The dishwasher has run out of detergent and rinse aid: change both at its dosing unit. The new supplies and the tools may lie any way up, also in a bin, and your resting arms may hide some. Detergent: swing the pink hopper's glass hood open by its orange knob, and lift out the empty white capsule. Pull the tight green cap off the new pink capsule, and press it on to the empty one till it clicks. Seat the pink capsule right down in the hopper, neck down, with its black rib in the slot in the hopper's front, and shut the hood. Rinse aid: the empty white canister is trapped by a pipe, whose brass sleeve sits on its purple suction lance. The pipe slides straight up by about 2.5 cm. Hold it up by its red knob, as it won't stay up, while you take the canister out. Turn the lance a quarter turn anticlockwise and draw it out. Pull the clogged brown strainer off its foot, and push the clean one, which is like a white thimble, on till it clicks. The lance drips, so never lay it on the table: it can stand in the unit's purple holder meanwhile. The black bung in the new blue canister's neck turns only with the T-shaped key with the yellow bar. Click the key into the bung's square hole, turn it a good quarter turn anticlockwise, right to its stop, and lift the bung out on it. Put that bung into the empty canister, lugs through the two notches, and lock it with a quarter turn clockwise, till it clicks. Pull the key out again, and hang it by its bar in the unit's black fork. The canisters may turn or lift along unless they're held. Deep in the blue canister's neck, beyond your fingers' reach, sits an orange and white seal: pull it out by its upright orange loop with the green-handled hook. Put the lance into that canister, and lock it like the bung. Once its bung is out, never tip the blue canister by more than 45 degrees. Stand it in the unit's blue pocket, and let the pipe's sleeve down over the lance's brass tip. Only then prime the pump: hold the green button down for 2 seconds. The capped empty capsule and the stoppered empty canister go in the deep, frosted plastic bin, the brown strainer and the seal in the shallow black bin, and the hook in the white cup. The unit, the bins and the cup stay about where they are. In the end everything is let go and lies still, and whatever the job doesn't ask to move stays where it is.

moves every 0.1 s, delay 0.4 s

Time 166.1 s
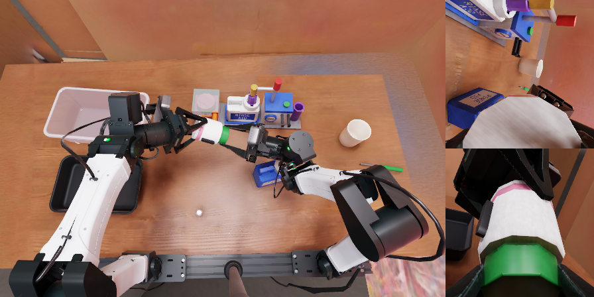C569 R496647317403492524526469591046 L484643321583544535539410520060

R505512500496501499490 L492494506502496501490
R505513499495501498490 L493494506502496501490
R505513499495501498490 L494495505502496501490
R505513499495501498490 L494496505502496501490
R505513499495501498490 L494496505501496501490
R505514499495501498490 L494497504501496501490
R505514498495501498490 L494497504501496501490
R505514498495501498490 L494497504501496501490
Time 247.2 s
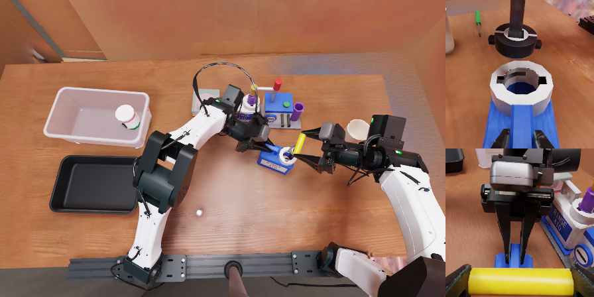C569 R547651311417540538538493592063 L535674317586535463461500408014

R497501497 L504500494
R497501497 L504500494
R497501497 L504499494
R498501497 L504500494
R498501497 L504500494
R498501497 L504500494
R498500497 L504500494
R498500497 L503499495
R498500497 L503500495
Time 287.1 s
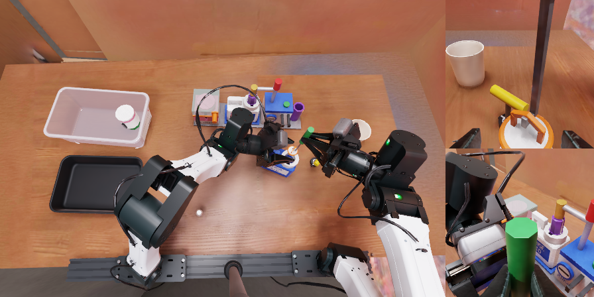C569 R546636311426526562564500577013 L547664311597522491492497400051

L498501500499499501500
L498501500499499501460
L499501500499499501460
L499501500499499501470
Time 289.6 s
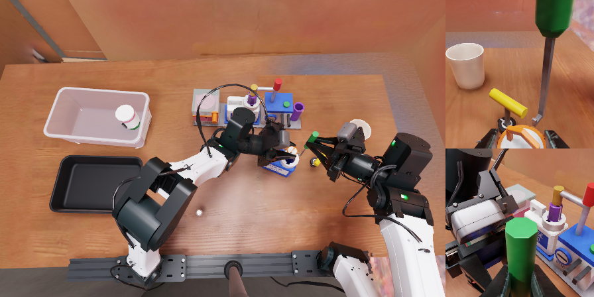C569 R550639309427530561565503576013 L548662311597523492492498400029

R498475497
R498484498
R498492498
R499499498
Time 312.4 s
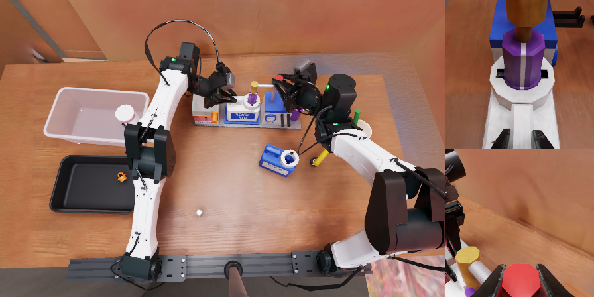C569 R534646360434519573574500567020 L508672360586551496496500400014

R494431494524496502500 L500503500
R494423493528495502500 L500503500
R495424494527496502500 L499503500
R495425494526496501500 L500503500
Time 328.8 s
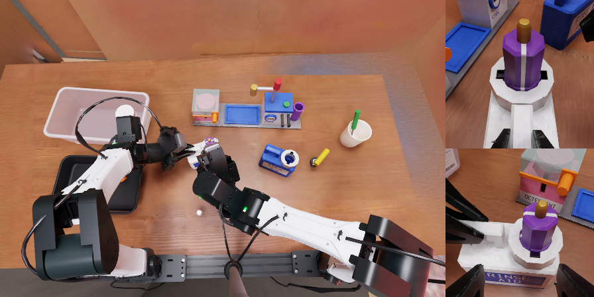C569 R487666309471553580593497536048 L475673316585547525528500404014

R505492508502506503500
R505493507501506503500
R505493507501506503500
R505493507501506503500
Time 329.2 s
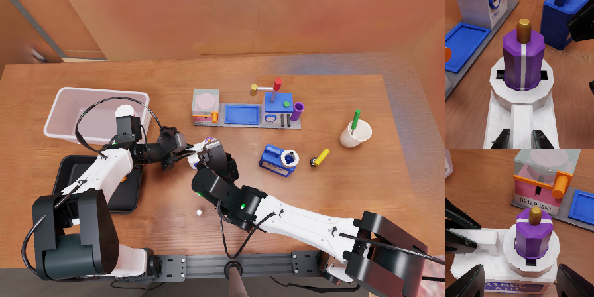C569 R488666310473552581594498533048 L475673316585547525528500404014

R505493507501506503500
R505493507501506502500
R505493507501506502500
R505493507501506502500
R506494507501506502500
R506495507501506502500
R505496505501505502500
R505497504501504501500
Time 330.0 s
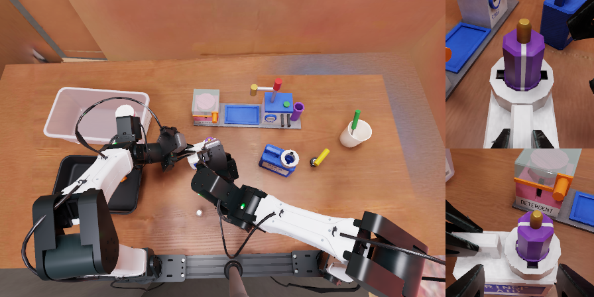C569 R487666310472552581594499533048 L475673316585547525528500404014

R504497504501504501500
R504497504501504501500
R504497504501503501500
R504497504501503501500
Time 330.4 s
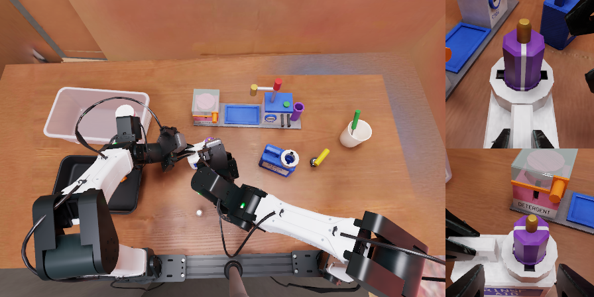C569 R488665311473551582595499531048 L475673316585547525528500404014

R504497504500503501500
R504498504500503501500
R503497504501503501500
R503497503501503501500
R503498503500503501500
R503500510501504501500
R502502517502505501500
R501505522502505501500
R501505523502504501500
R499505521502503501500
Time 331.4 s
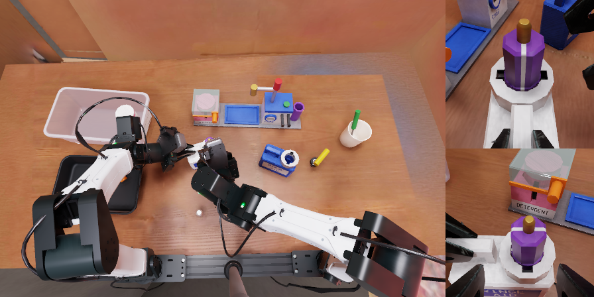C569 R488665312474551582595499531048 L475673316585547525528500404014

R497505519
R496505516
R497504514
R498501510
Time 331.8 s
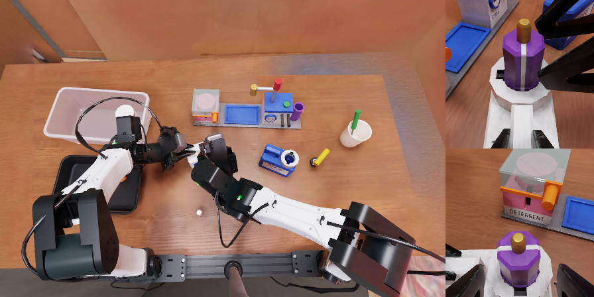C569 R488668318477549584596500527048 L475673316585547525528500404014

R498498506
R497498502500498500500
R495499500500497500500
R496499500
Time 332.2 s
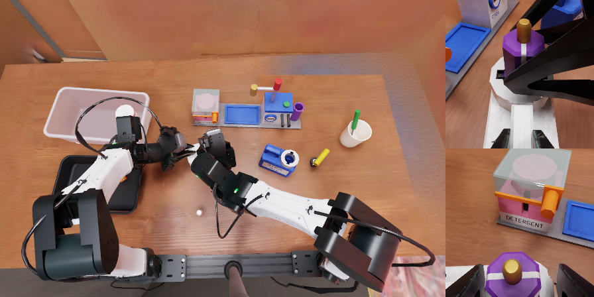C569 R487670322478549584597499526048 L475673316585547525528500404014

R498500501
hold
hold
hold
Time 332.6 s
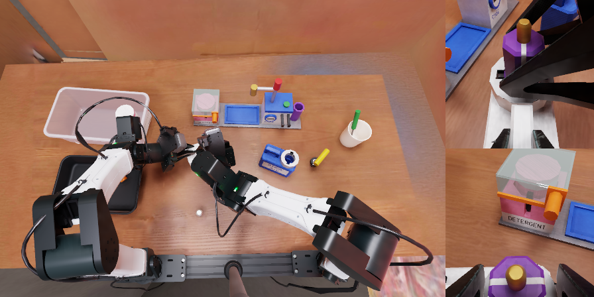C569 R487670322476549584596499528048 L475673316585547525528500404014

R500500501500500500460
R500500501500500500460
R500500501500500500474
R500500501500500500474
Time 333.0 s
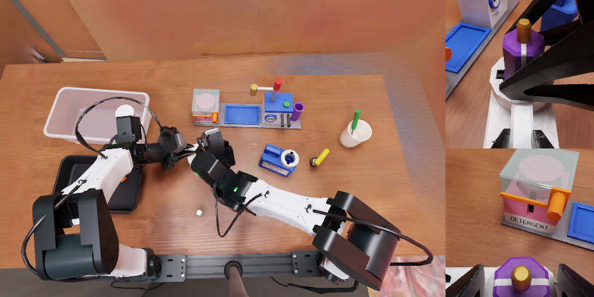C569 R486670322475549584596499529048 L475673316585547525528500404014

R500500501500500500474
R501500499500488500490
R502499497501476499490
R502500494500467498490
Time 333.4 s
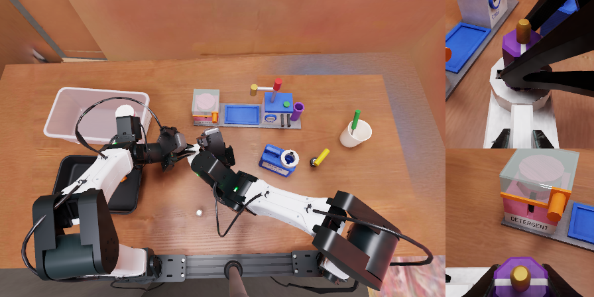C569 R486670322475549584596499529026 L475673316585547525528500404014

R502500492500462496490 L501500497
R500500493500460495490 L501500498
R498500495501459495490 L501500498
R499500494502459496490 L501499498
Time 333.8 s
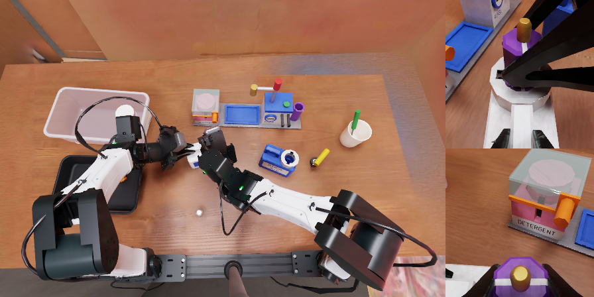C569 R486670323468547582593500537027 L475673317584547525529500404014

R500499494502459497490 L501499498
R500499494502460498490 L501499498
R500498495503460498490
R501498495504460499490
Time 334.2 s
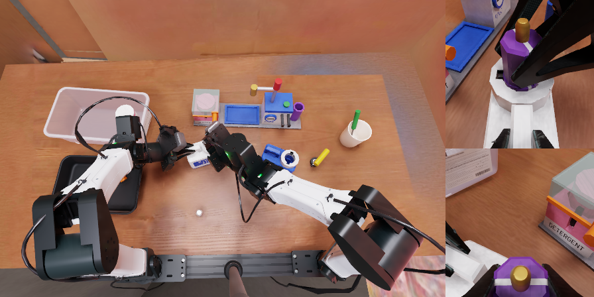C569 R485670323436549559568500573026 L475673317584547526529500404014

R501498495505460500490
R502498495505460501490
R502498496505460502490
R503498497506460504490
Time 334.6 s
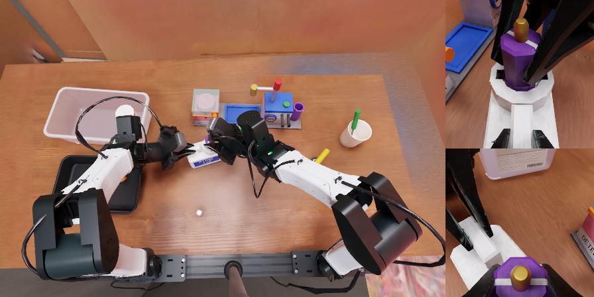C569 R484670321419552527533502594026 L475673317584547525529500404014

R503497499507461506490
R503498501508473507490
R502499504510485507490
R502500503509498504490
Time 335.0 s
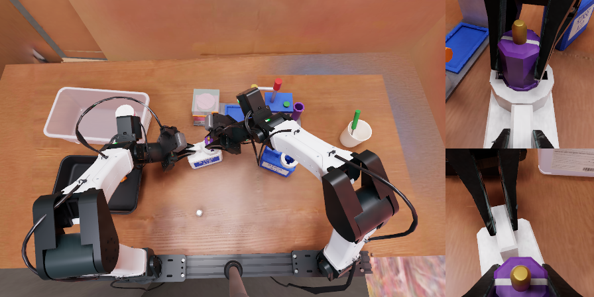C569 R484670320417555490491504600026 L475673317585547525529499404014

R501500501508504502490
R503496498506505501490
R505490496502505498490 L502500498
R505484498501504498490 L502500498
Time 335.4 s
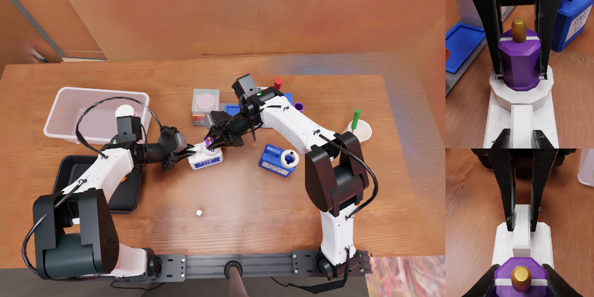C569 R484670319420552470467505594026 L475673316585547524528499404014

R504478500502504498490 L502500498
R505473500502503499490 L502500498
R505468500502503500490 L502500498
R504468501503502501490
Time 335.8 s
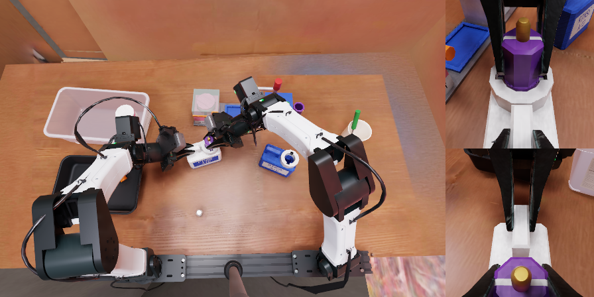C569 R484670319417550474469498595026 L475673317584547525529500404014

R502469501503502502490
R502472502503502502490
R502473502503502502490
R502473502504502502490
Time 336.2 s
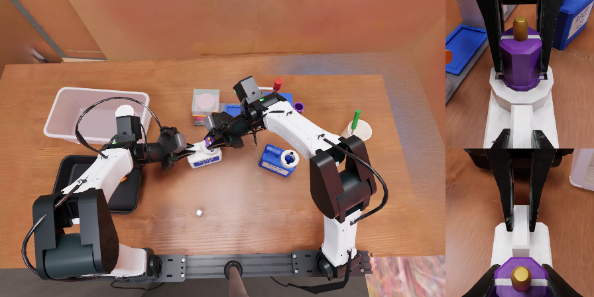C569 R485669319419552475471501596026 L475673317585547525527502404014

R502474502504502503490
R502474502504501503490
R502474501504501502490
R502474502504501503490
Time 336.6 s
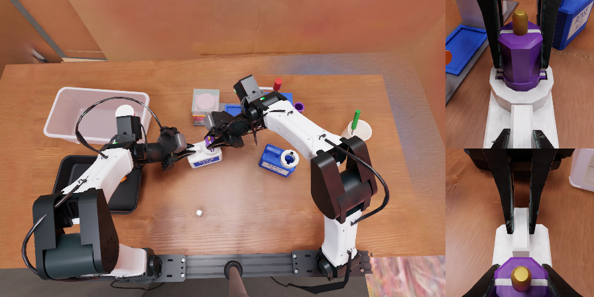C569 R485669319419552475471501596026 L475673317585547525527502404014

R502474502504501503490
R502474502504501503490
R502474502504501503490
R502474502504501503490
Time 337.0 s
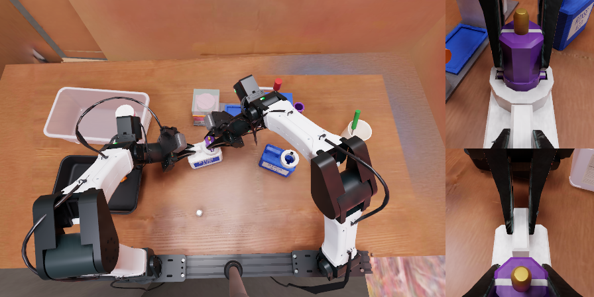C569 R485669319419553475471501596026 L475673316585547525528500404014

R502474502504501503490
R502476502504501503490
R501483501502501502490
R500493502
